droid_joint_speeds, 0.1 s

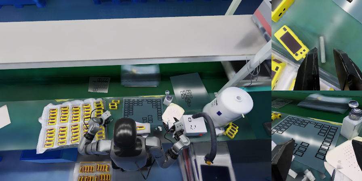R joints 15 -16 -69 -39 24 48 79, 172 -278 163, 89 38 -26, 38 -92 -6, 80. L joints -9 56 2 -41 -9 71 -57, 230 162 46, 33 -46 -82, -80 -60 1, 21. Camera -144 -36 1176, 49 -2 -87, -4 -100 0

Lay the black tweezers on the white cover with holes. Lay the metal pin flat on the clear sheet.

[0.19, -0.26, 0.27, 0.02, 0.20, -0.01, -0.47, 0.00, 0.00, 0.00, 0.00, 0.00, 0.00, 0.00, 0.00, 0.75]
